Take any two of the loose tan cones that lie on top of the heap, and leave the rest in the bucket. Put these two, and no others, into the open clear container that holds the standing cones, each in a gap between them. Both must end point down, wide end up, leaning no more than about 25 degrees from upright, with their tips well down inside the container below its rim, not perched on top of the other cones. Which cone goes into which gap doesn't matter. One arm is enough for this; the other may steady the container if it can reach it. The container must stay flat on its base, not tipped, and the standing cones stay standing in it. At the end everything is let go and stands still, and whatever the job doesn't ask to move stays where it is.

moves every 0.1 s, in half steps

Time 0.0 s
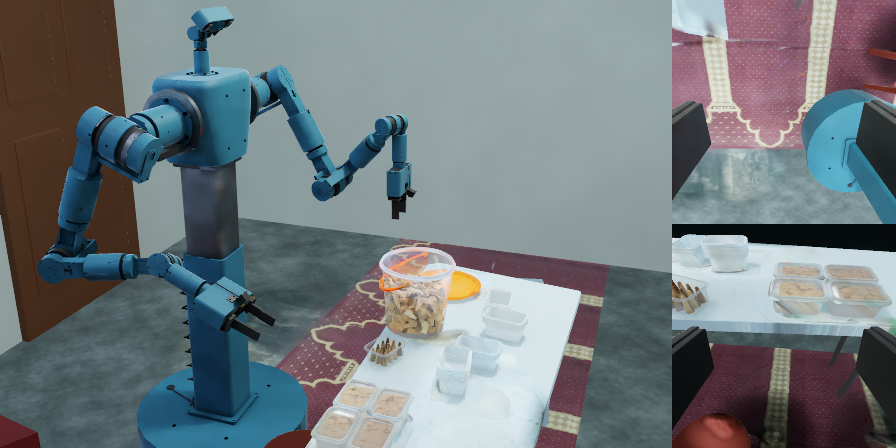C520 R461696613586539468466497406072e324676660 L553692802502600495464497407072e504667829

R512496509501500502500
R520488514501502504500 L496502499
R541476532503502508500e548526463 L496502499
R559470546504500511500e580538450
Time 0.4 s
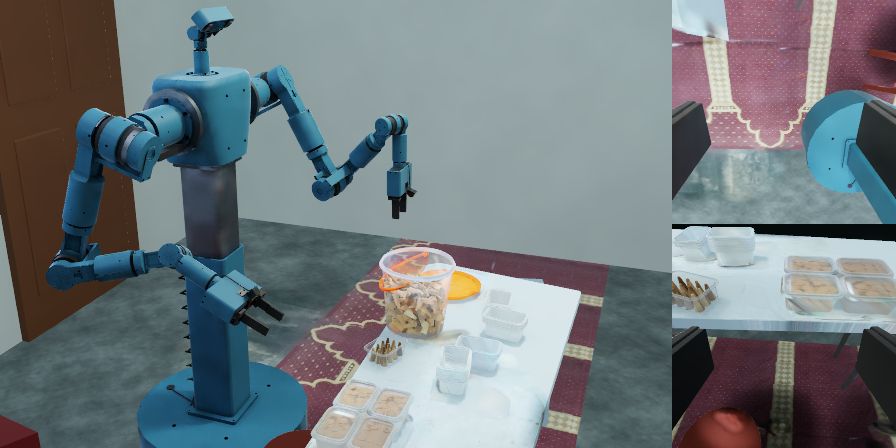C520 R467695619583545468466497406072e334680657 L554692802502600495464497407072e504667829

R578458561505498513500
R592452571508502516500
R599448579509500518500e711540489
R597450580509500520500e718514485
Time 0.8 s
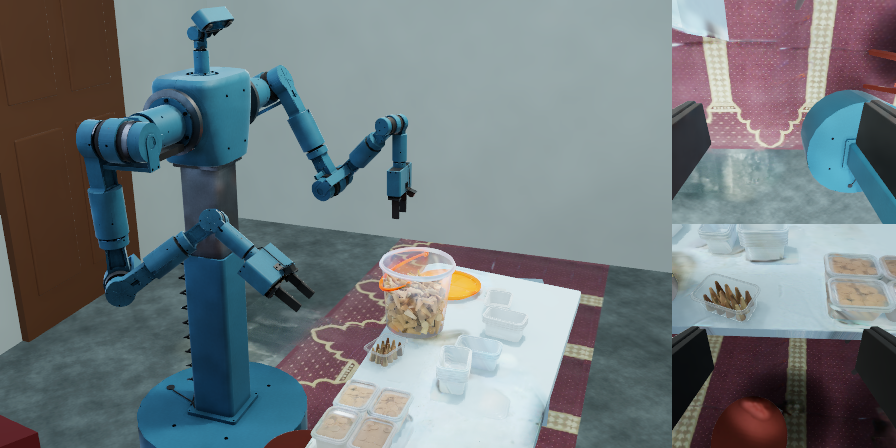C520 R485687635575560471466497406072e370688655 L554692802502600495464497407072e504667829

R597448580510500522500
R597452580513500523500
R598452582513500523500e698440524
R593454579511502526500e681422511
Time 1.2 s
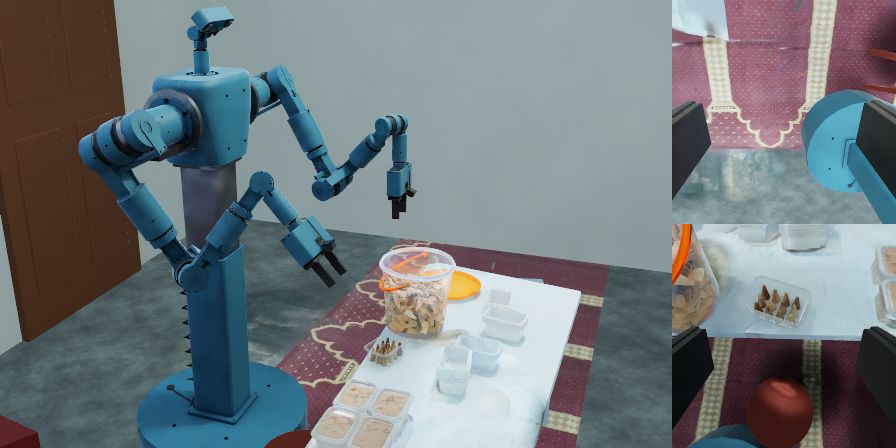C520 R505680652560576477466498406072e413680660 L554692802502600495464497407072e504667829

R592452577511502526500
R593452581513500525500
R577460572510500522500e612406517
R567464556509500518500e597408480
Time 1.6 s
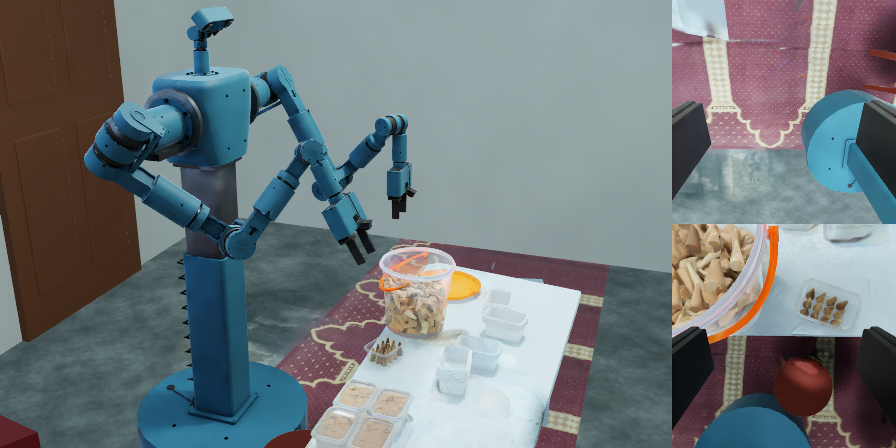C520 R521673667546587483466500406072e439663665 L554692802502600495464497407072e504667829

R543478537505500513500
R528480519503500508500
R513490512e521474488
R503494501e507492491
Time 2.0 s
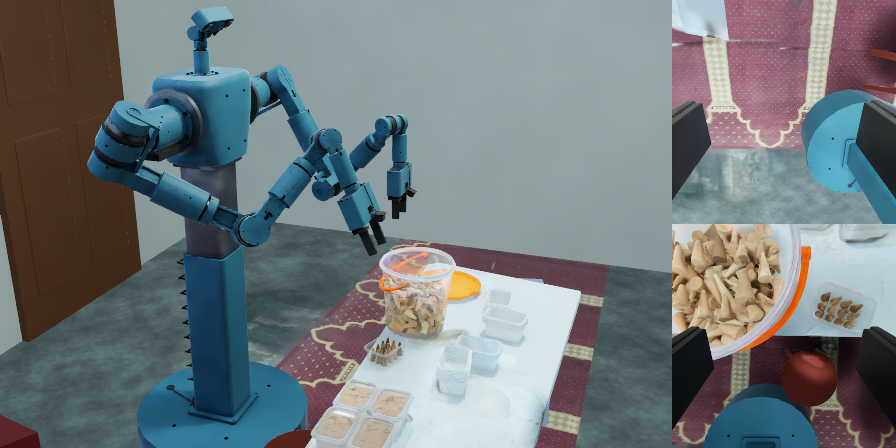C520 R529669673540591486466500406072e449652662 L554692802502600495464497407072e504667829

hold
hold
hold
hold
R508506504499500503460
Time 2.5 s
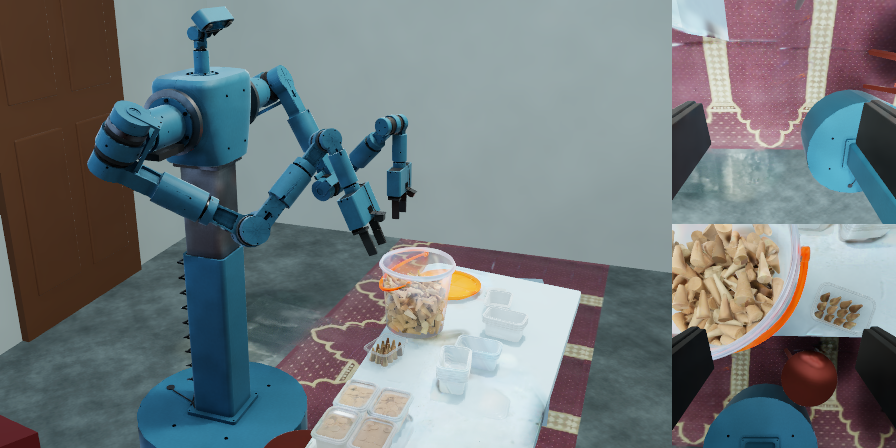C520 R529669672540591486466500406072e449652662 L554692802502600495464497407072e504667829

R515514507496498506460
R534526517495496510471e527464486
R550534526495494515486e538444486
R559542521492492518495
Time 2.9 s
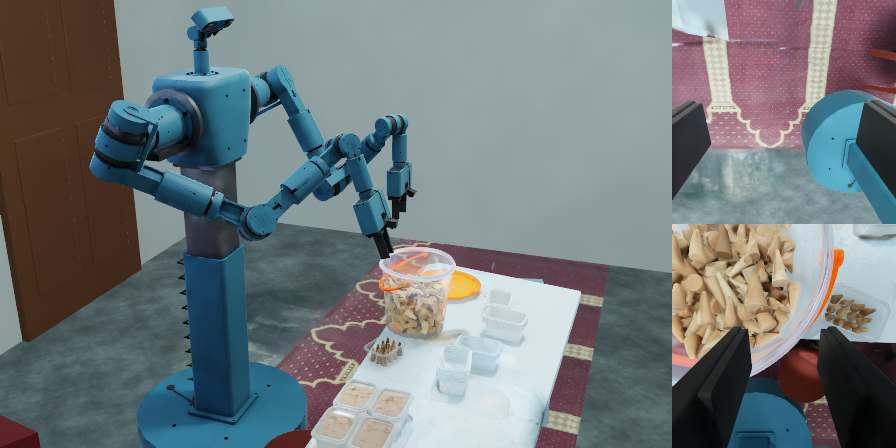C520 R537677677531594484470494405033e455644661 L554692802502600495464497407072e504667829

R565552525490490521500
R539552507494494519500
R510548486494498517500
R502540493497498510500
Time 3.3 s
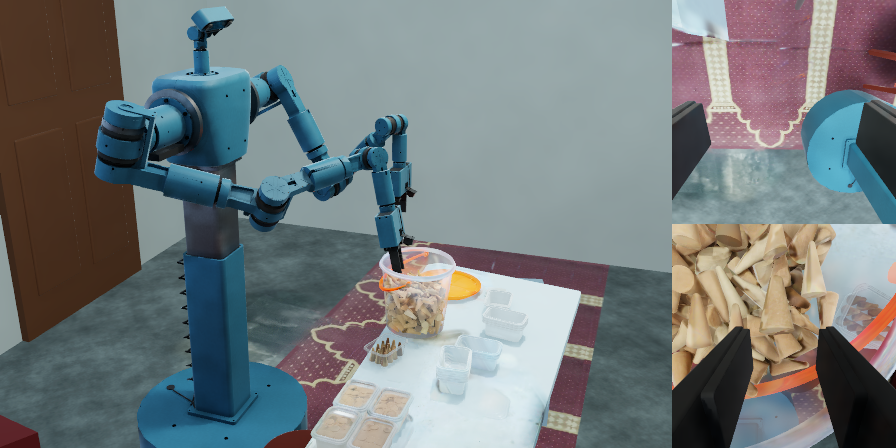C520 R543689679519597482476487404032e462629661 L554692802502600495464497407072e504667829

R502528493
R500516500
R498504501
hold
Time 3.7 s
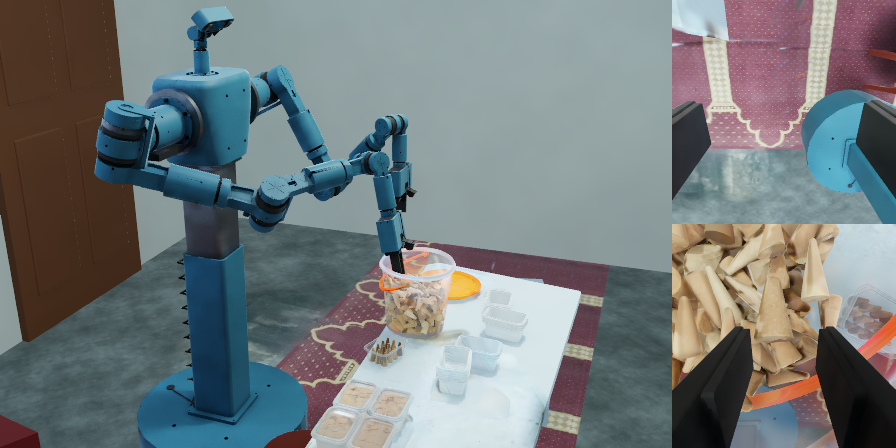C520 R544691679519597482476486404032e462629662 L554692802502600495464497407072e504667829

hold
R501510502
R499522504500498500500
R498526505
R499526503
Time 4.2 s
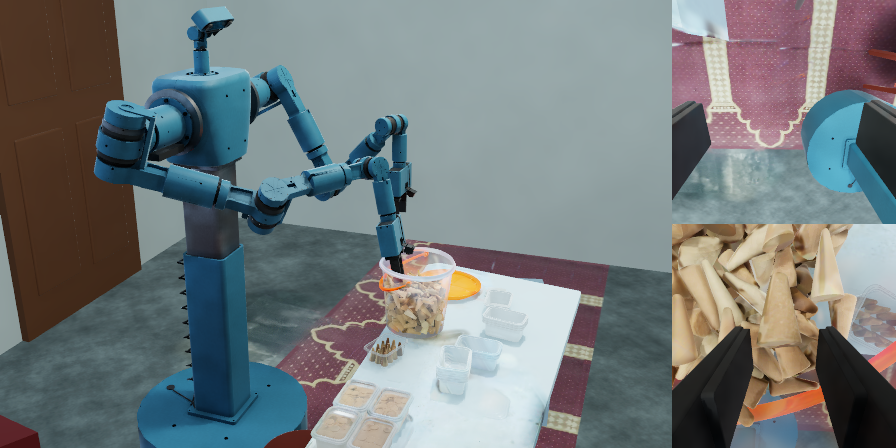C520 R544695679519596482476486404032e462630662 L554692802502600495464497407072e504667829

R500520500
R498514501
R498508501500500500495
R500502500500500500495
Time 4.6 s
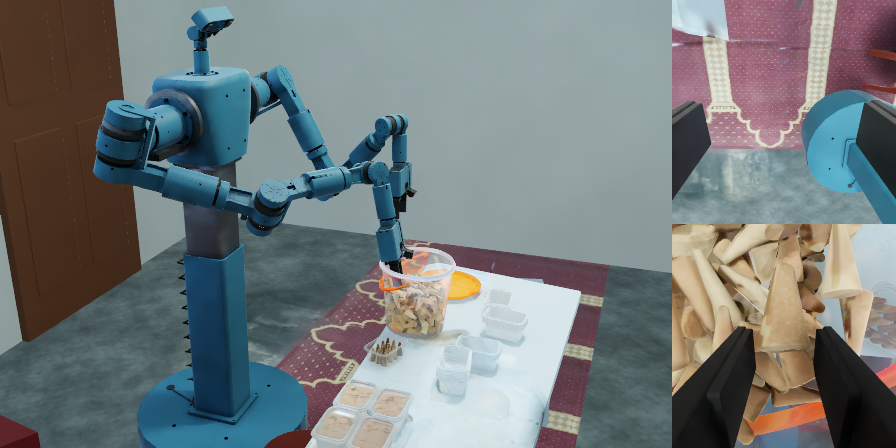C520 R544698680519596482477486404029e461631663 L554692802502600495464497407072e504667829

R500500500500500500494
R500500500500498500494
R500500500500498500494
R500500500500500500494
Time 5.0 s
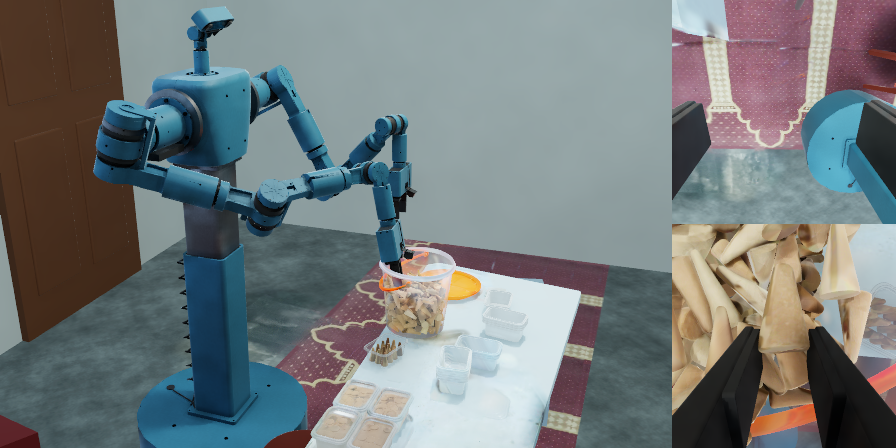C520 R544698679519596482477486404022e461632662 L554692802502600495464497407072e504667829

R498500501500500500494
R500500500500500500495
R501500502500500500495
R500488500500500500507
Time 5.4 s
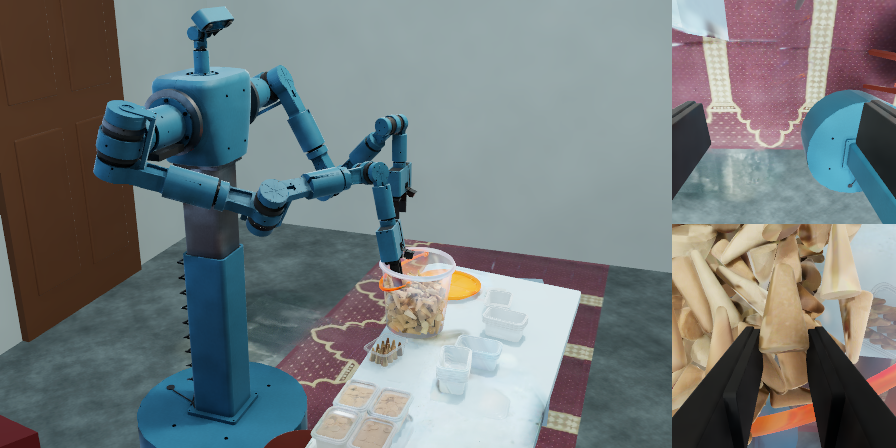C520 R543698679519596482477486404022e461631662 L554692802502600495464497407072e504667829

R500480500
R500466500
R500450500
R503456501e512472485
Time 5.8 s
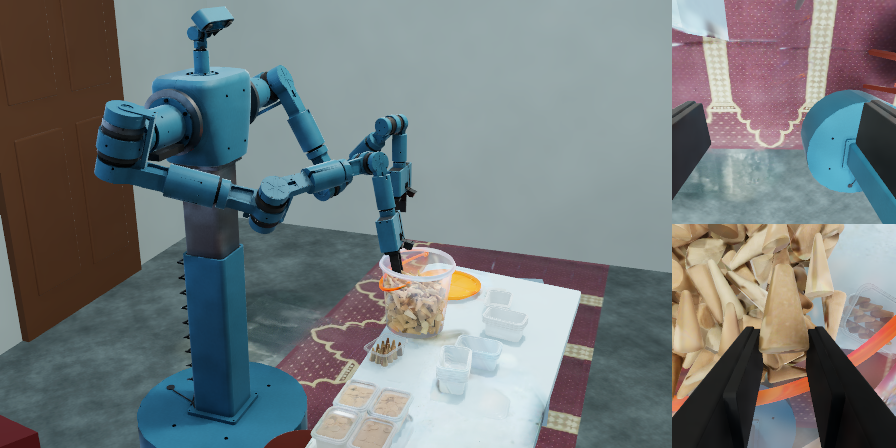C520 R543691679519597482477486404022e462629661 L554692802502600495464497407072e504667829

R503468501e510476486
R502482495
R502496499
hold
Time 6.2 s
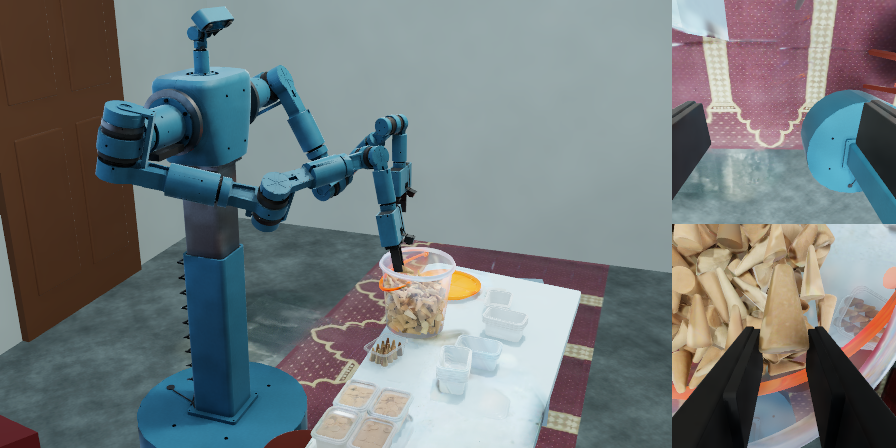C520 R543687679519597482477486404022e464626659 L554692802502600495464497407072e504667829

hold
R499486498
R499472498502502499500
R502462489516512492500
R505458479531522487500
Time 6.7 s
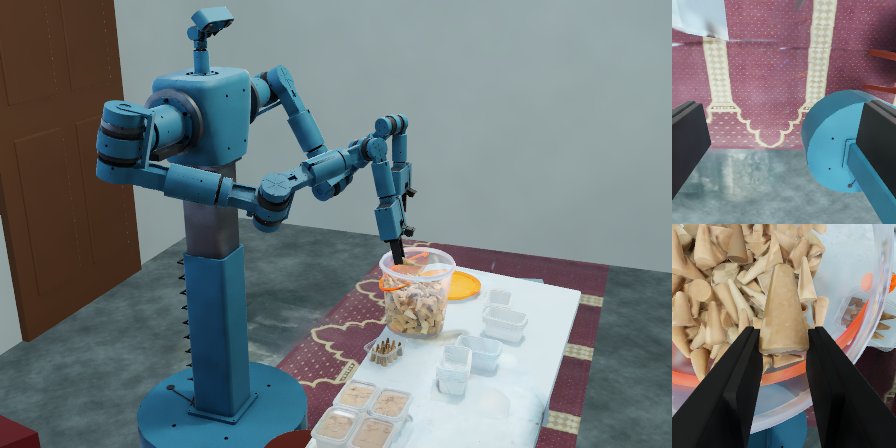C520 R544680678522597489470496405022e463627652 L554692802502600495464497407072e504667829

R505466462543532484500
R500478453550540486500
R493490451553542487500
R492496454553544489500
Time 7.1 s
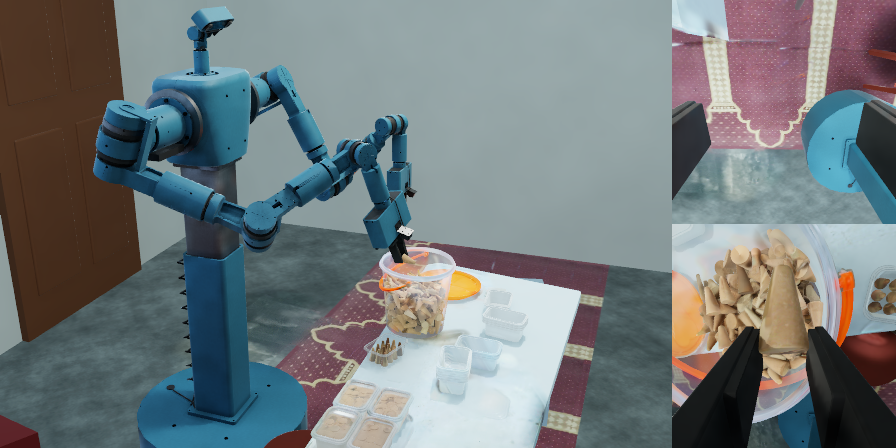C520 R544676670534593517446534423022e455639634 L554692802502600495464497407072e504667829

R487504454552546492500
R484508455551546494500
R482514457552546496500e428586484
R481518460552548496500e425586498
